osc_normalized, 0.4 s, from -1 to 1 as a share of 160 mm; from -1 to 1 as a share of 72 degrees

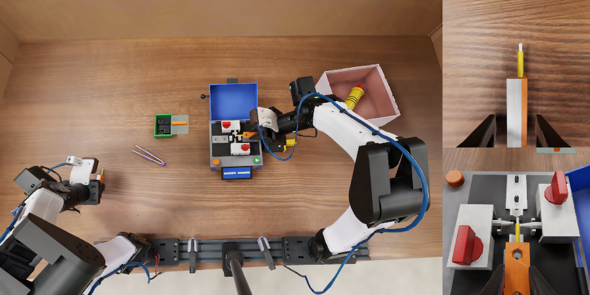R 330 -73 86, -1 76 -65, 100 2 0, 18. L 188 412 16, 33 -3 -94, -6 -100 1, 30. Camera 63 31 787, 31 -1 -95, -1 -100 0

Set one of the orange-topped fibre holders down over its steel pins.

[-0.005, -0.005, -0.017, 0.000, 0.000, 0.000, 0.75, 0.000, 0.000, 0.000, 0.000, 0.000, 0.000, 0.36]
